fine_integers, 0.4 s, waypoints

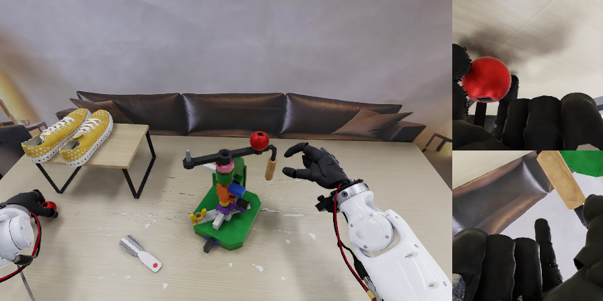R 528 -173 215, 24 96 -17, -97 24 0, 41, tips -50 -118 198, -29 -167 200, -42 -128 96, -29 -131 86, -8 -124 83. L 507 566 13, 42 -27 -87, 53 85 0, 44, tips -25 122 204, -15 174 190, -28 134 93, -16 135 89, 2 128 78. Camera 83 -17 686, 72 1 -69, 1 -100 -1
52804,-17260,21473,-11316,14515,9613,4100,-5021,-11845,19823,-2875,-16687,19980,-4222,-12801,9616,-2866,-13123,8631,-805,-12390,8348,50730,56650,1321,7225,25297,-1980,4365,-2492,12209,20377,-1532,17420,18977,-2821,13371,9298,-1590,13512,8923,219,12784,7773

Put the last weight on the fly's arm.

52814,-17253,21513,-11324,14513,9610,4352,-4975,-11879,19815,-2841,-16646,19959,-4224,-12802,9614,-2877,-13133,8623,-807,-12391,8346,50872,56709,1566,7231,25283,-1985,0,-2504,12239,20374,-1532,17420,18977,-2839,13386,9286,-1599,13520,8915,222,12782,7776
